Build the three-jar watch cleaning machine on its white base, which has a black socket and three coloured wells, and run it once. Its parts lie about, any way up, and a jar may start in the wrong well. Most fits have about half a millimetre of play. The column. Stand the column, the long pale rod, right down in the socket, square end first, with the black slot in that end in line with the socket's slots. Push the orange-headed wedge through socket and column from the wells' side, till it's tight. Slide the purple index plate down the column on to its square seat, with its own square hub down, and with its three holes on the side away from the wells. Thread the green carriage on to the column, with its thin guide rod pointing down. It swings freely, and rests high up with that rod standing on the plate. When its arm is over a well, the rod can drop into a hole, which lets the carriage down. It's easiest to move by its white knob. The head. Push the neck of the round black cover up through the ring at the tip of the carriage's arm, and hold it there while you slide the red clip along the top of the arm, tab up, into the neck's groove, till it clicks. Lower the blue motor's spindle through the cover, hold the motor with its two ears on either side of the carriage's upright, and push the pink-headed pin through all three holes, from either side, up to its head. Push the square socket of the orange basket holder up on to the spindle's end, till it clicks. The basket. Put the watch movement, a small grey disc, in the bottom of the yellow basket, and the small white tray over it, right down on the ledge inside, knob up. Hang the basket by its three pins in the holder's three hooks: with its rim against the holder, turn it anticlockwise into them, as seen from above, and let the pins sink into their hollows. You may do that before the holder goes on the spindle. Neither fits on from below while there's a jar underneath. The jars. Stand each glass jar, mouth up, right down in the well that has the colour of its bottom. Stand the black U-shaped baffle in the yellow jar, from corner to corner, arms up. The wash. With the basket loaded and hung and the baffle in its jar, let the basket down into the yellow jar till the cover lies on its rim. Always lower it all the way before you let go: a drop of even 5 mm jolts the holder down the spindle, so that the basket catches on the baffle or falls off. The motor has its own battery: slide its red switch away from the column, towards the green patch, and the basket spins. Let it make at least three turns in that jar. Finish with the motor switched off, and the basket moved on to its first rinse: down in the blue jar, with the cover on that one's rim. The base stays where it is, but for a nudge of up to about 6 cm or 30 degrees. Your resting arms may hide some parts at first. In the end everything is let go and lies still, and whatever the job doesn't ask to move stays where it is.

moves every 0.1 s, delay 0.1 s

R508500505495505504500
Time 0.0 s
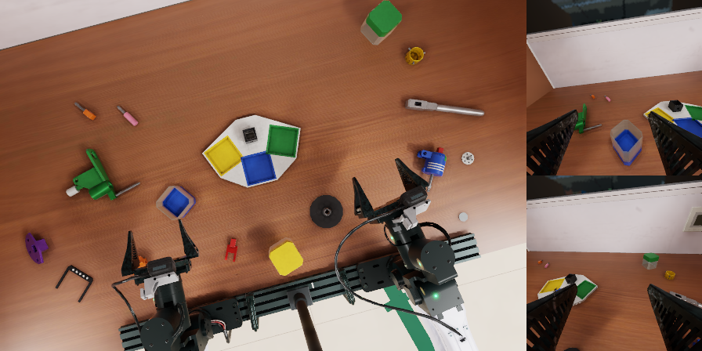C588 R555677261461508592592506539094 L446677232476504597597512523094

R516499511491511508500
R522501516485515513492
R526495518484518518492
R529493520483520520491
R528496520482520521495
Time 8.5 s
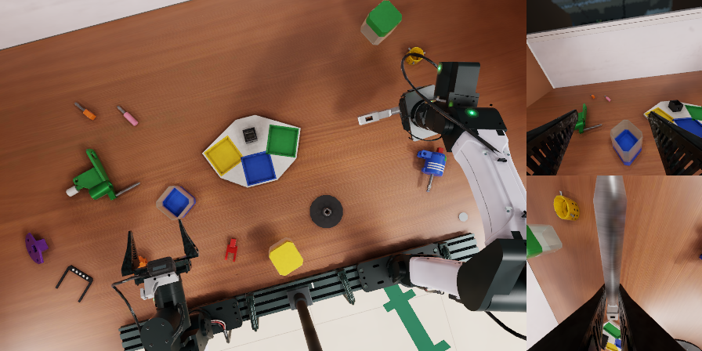C588 R578702298493594534533535412016 L446677232476504597597512523094

R460469493522485479490
R461469493522485479490
R461468494523486479490
R462468495524487479490
R463467496524487479490
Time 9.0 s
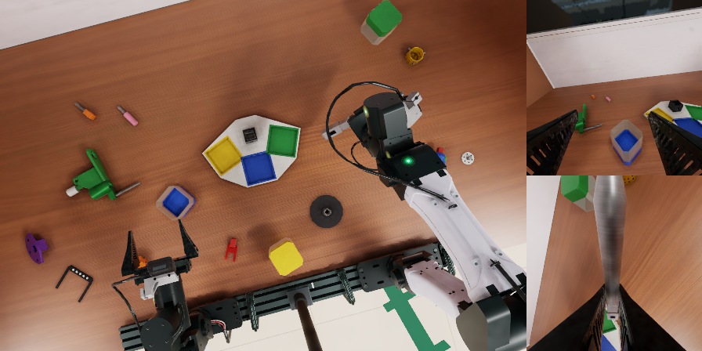C588 R553695294498583556564544438016 L446677232476504597597512523094

R464472497523487478490
R464476498523487477490
R460469500525487478490
R457463503526488479490
R458463501526488479490
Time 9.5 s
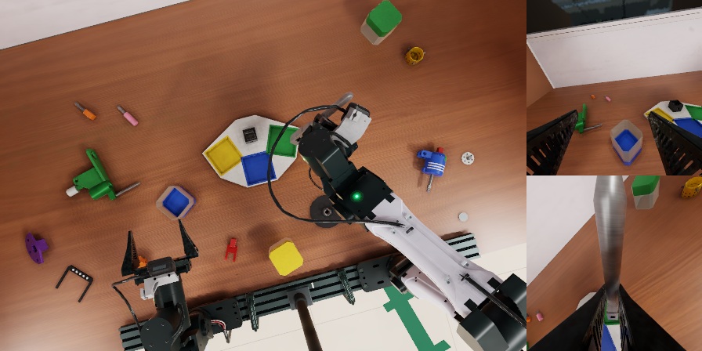C588 R528689290494565576586541471016 L446677232476504597597512523094

R457461501526488480490
R456459501526487480490
R454459501526487480490
R454459500525487480490
R454461499525487479490
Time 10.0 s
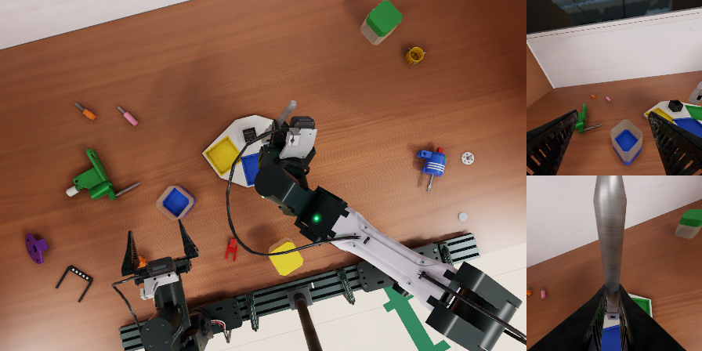C588 R504682286483542589596526506016 L446677232476504597597512523094

R463470500522490482490
R471479502518493484490
R489497502511498487490
R501509502507501490490
R507502503505503495490
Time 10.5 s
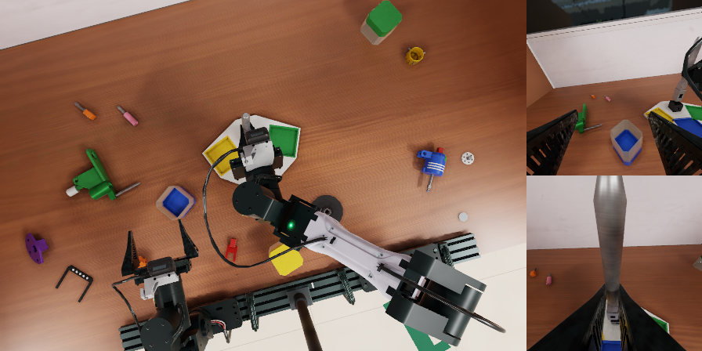C588 R489681284473528592596505527016 L446677232476504597597512523094

R509499502503504496490
R507493503503504499490
R506490503503504500490
R506490503503504500490
R506490503503504500490
R506490503503504500490
R506490503503504500490
R506490503503504500490
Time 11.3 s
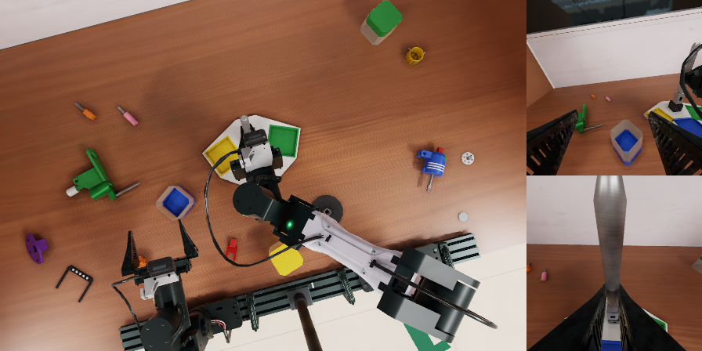C588 R490684284474529592596500527016 L446677232476504597597512523094

R505490503503504501490
R504491502502503501490
R502492501
R500492501
R500492501
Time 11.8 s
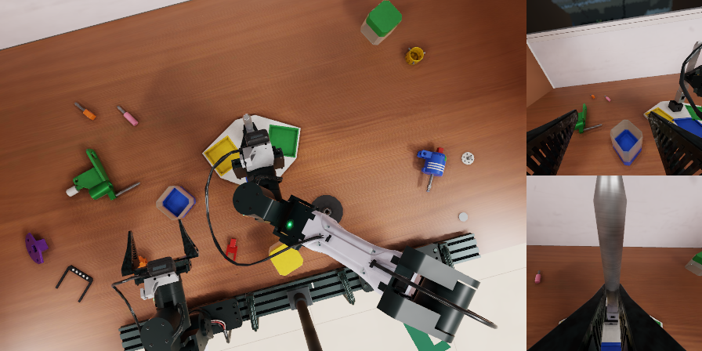C588 R491683284477527593597499524016 L446677232476504597597512523094

R499492501
R499492501
R499492501
R499492501
R499492501
R499492501
R499492501
R499492501
R499492501
R499492501
R499493501
R499492501
R499493501
R499493501
R499493501
R499493501
R499493501
R499493501
R499494500
R499496500
R500499500
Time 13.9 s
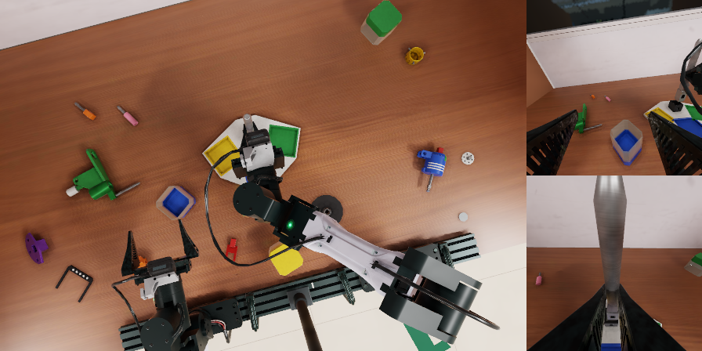C588 R491682284477527594597499524016 L446677232476504597597512523094

R499499500
hold
R499501500
R498503500500499501490
R498505500
R498507500501498501490
R499510499
R500514499499498497490
R502518498498498495490
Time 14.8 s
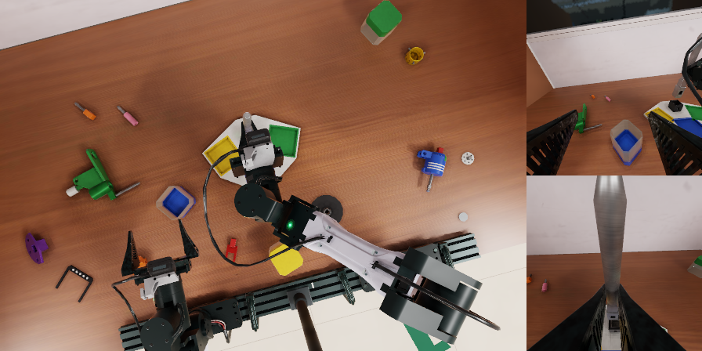C588 R490679285476523594597504524016 L446677232476504597597512523094

R502518498497499496490
R502518498497499496490
R501518498497499496490
R501517498498499496490
R501516498498498496490
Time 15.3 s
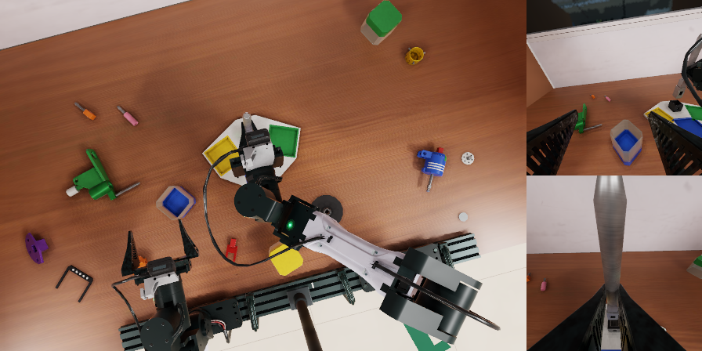C588 R490679285476523594597503524016 L446677232476504597597512523094

R501516498498499497490
R501516498498499497490
R501516498498499497490
R501517498498499497490
R501516498498499497490
R501516498498499497490
R501517498498499497490
R501516498498499497490
R502522498497498495490
R502527497496498494490
R502527497496498494490
R502527497496498495490
R502521497497498496490
R501516498498499497490
R501516498498499496490
R501517498498499496490
R501517498498499497490
R501516498498499497490
R501517498498499497490
R501517498498499497490
R501517498498499497490
R501517498498499496490
R501517498498499496490
R502517498498499496490
R502517498498499496490
R502517498498499496490
R501517498498499496490
R502523497497498495490
R503528497496498494490
R502526497496498494490
R501522497496498495490
R500512498498498497490
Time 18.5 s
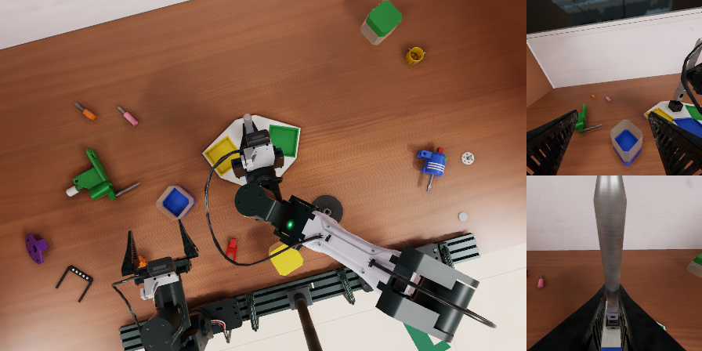C588 R491682285477524594597501524016 L446677232476504597597512523094

R499505499499499499490
R499506499
R499506499
R499506499
R499506499
R499506499
R499506499
R499505499
R499505499
R500505499
R500505499
R500505499
R500505499
R500505499
R500506499
R500507499
R500506499
R500504499
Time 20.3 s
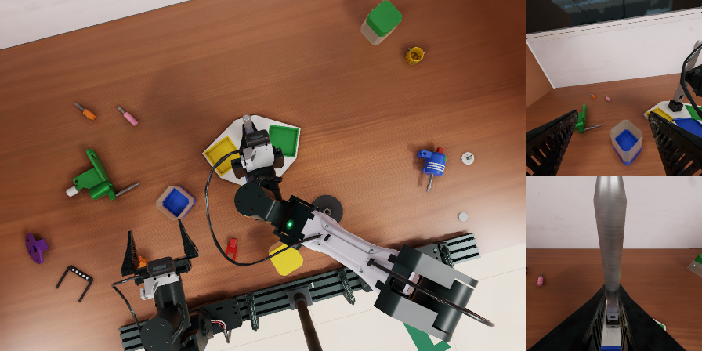C588 R491683285476525594597501524016 L446677232476504597597512523094

hold
hold
hold
hold
hold
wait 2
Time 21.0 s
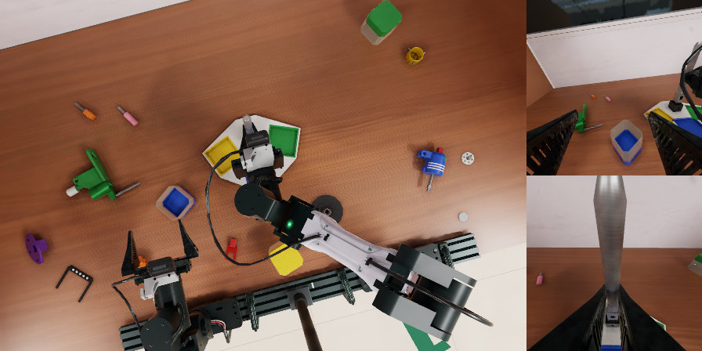C588 R491684284476525594597500525016 L446677232476504597597512523094

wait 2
R500503500499499500490
R500506500
R500508500
R500508500
R500509501
R501511501
R501510500
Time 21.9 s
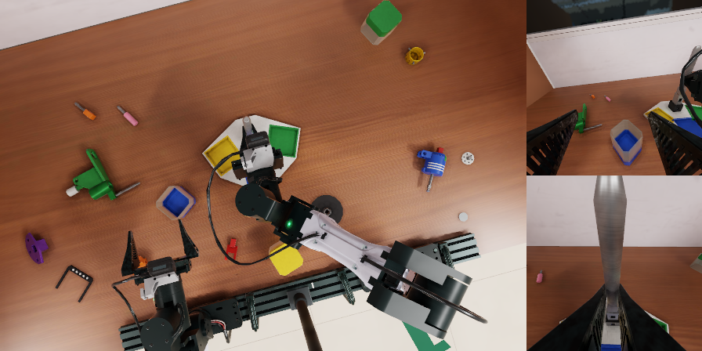C588 R490686284475525594597501525016 L446677232476504597597512523094

R500508500
R500504500
R500504500
R500504500
R500504500
R500503500
R500503500
R500503500
R500503500
R500503500
R500503500
R500503500
R501502500
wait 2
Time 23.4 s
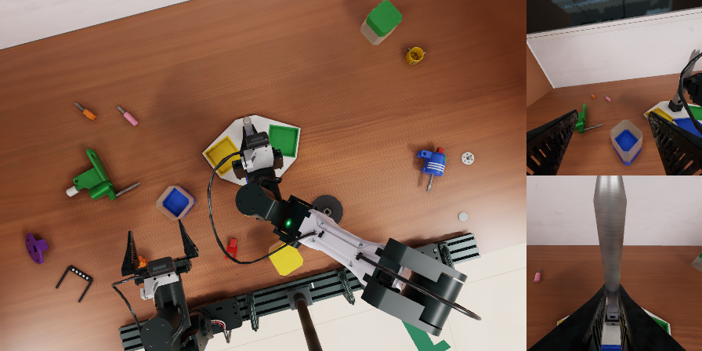C588 R490688284476525594597501525016 L446677232476504597597512523094

R501504500500501499509
R501507500
R501513500
R501514500
R500513500
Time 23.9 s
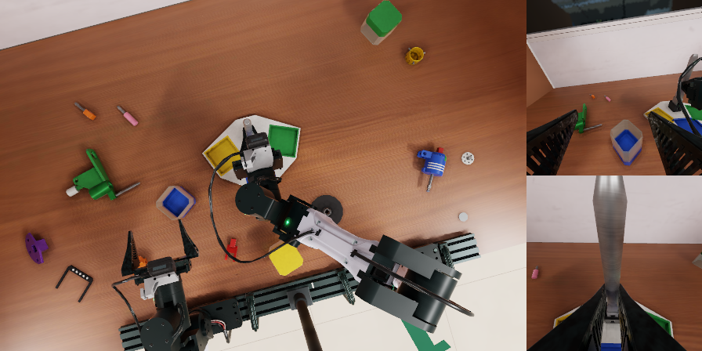C588 R490691284476527593597500525016 L446677232476504597597512523094

R500511500
R501506500
R501502500
hold
hold
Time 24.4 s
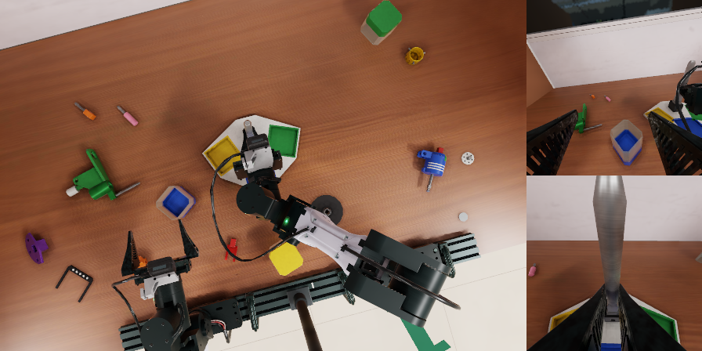C588 R490695284475526593597501525016 L446677232476504597597512523094

hold
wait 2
R502507499499500498500 L489503513498495497494
R503512498498499496500 L477505525496490494494
R501505498499499497518 L465524539488485489487
R500498499499499499518 L458530544486482487489
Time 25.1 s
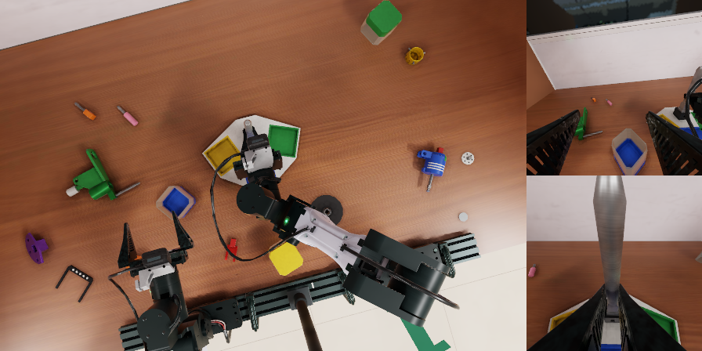C588 R491695284476526593597501525020 L443677238473505596596510527086

R499492500500499500509 L453525547488479487485
R496485501501499502500 L452522547491478488490
R501483488 L451520547492478488486
R505482475501499502500 L450518547492477488490
R519472468501501502527 L450517547493477489489
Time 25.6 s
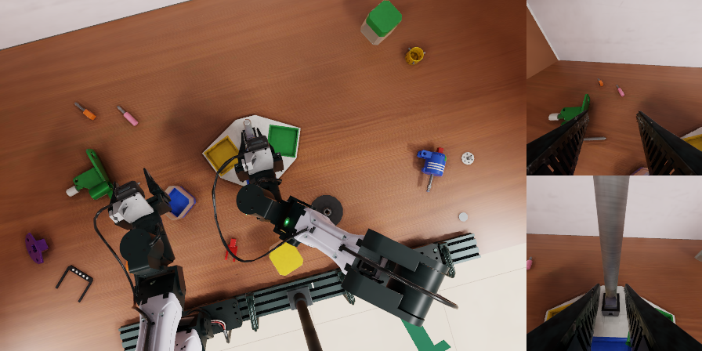C588 R491698282475529592596497527033 L428691259455532584589503546062

R532459470502505504527 L451517546493477489493
R549450482501508504512 L451518545493477489500
R559449489499508504500 L450517546494476490500
R565456502496506501500 L451516545495477490500
R567463513493504499500 L452517543495477491500
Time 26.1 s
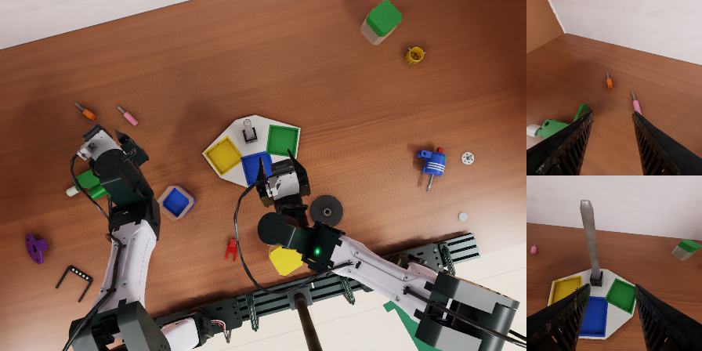C588 R508689270479536591596491526059 L411701280443553563574501567054

R563463523490502498500 L460517533497481493500
R556461524489498498500 L467518524499485496500
R551462522489495499500 L478517512500491498500
R546460521490492499500 L484516506500495499500
R535466516493491499500 L489510502500497500500
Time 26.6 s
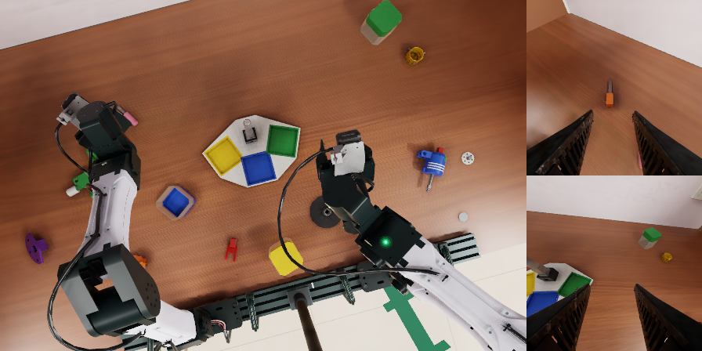C588 R539681278492555583597486518059 L400709292438561549562500578054

R525471513495491499500 L491504502501497501500
R514479511497492499500 L492501502502497501500
R511484511499494499500 L492501502501497501500
R504485509501496500500 L492502501
R501485506502497500500 L492502501
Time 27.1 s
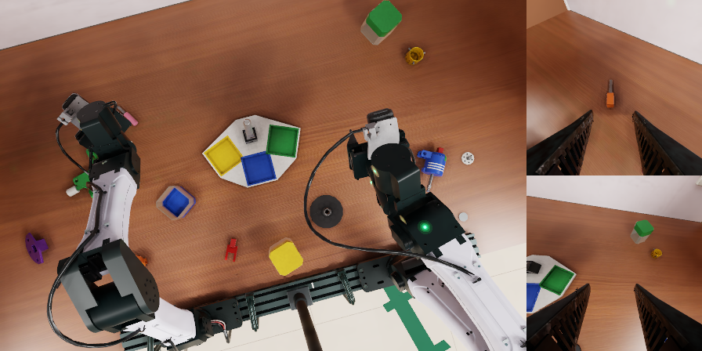C588 R551680283492566575596485523059 L399710293438561549562500578054

R499481505504498501500 L493503500
R500479506505498502500 L493503500
R500479506505499502500 L494503499
R500479505505499502500 L494501499
R500479505505500502500 L494501499
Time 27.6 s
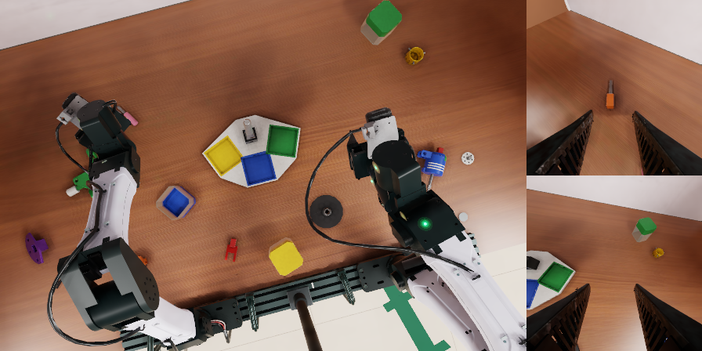C588 R551681282491567574595484526059 L399710293438561549562500579054

R500479506505500502500 L494501499
R500479506505500502500 L494501499
R500479505505500502500 L494501499
R500479505505500502500 L495502499
R500479506505500502500 L497501500
R500479506505500502500
R500479505505500502500
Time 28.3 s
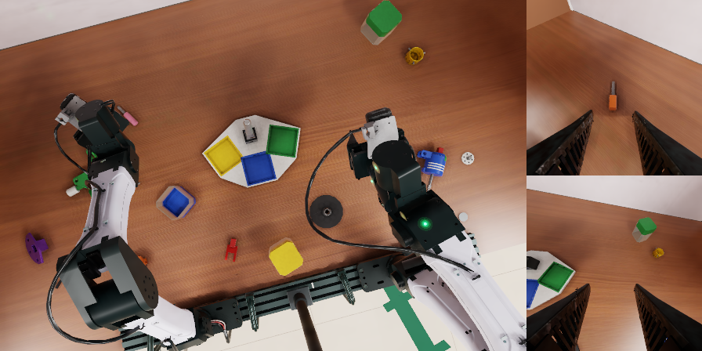C588 R551681282491567574595484526059 L398711293436561548560500580054

R500479505505500502500
R500500500500500500500
hold
hold
R502495500
R502495500
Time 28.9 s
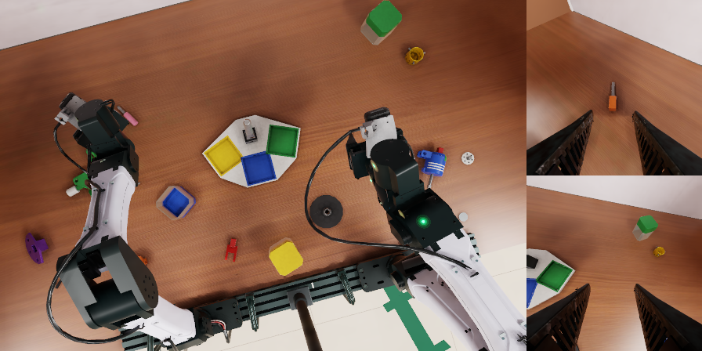C588 R551682283492568573595484526059 L398710293436561548560500580054

R502495500
R502490502503501501500
R502480505505500502500
R502474506506500503500
R501475505506500503500
R500475505506500503500
R500476505506500503500
R500476505506500502500
R500476505506500502500
R500476506506500502500
R501476506506500502500
R500476505506500503500
R500477505506500502500
R500477505506500502500
R501477505506500502500
R501477505506500502500
R501477505506500502500
R501477505506500502500
R500500500500500500500
R500500500500500500500
